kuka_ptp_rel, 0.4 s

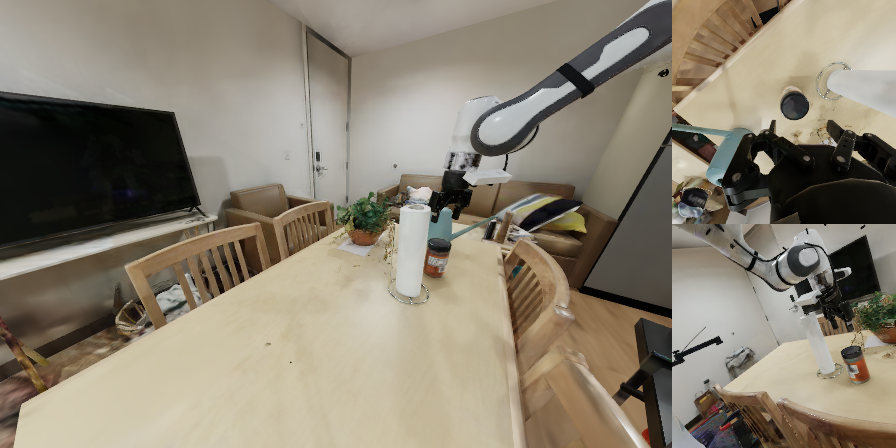R joints -44 27 34 -110 -21 135 17, 624 -136 210, 5 -1 -100, 31 95 0, 88. Camera 370 512 438, 74 -56 -37, -60 -80 -1

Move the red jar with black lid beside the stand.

END
